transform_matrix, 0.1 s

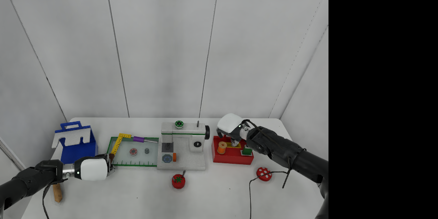R 580 -263 122, -4 3 -100, 77 64 -1, 47, tips -61 118 175, -55 188 167, -41 122 106, -58 127 97, -85 124 93. L 494 259 63, 76 -13 -64, -17 -99 -1, 21, tips -6 131 184, -6 173 179, 5 124 115, 24 130 113, 45 130 116. Camera 9 5 828, 74 1 -67, 0 -100 -1
right matrix: -0.642 0.766 -0.040 0.580 0.765 0.643 0.026 -0.263 0.046 -0.014 -0.999 0.122; gripper: 0.047; thumb: -0.061 0.118 0.175; index: -0.055 0.188 0.167; middle: -0.041 0.122 0.106; ring: -0.058 0.127 0.097; little: -0.085 0.124 0.093
left matrix: 0.632 -0.172 0.756 0.494 -0.118 -0.985 -0.126 0.259 0.766 -0.010 -0.643 0.063; gripper: 0.021; thumb: -0.006 0.131 0.184; index: -0.006 0.173 0.179; middle: 0.005 0.124 0.115; ring: 0.024 0.130 0.113; little: 0.045 0.130 0.116

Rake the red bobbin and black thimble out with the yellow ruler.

right gripper: 0.054
left matrix: 0.631 -0.166 0.758 0.480 -0.117 -0.986 -0.118 0.259 0.767 -0.014 -0.642 0.062; gripper: 0.000
